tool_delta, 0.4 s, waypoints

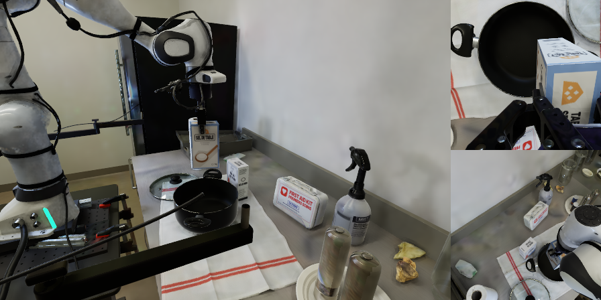R -83 229 777, 0 100 0, -11 0 99, 39. Camera 564, 0 36 93, 100 0 0

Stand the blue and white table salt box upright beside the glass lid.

R619639494501501468462
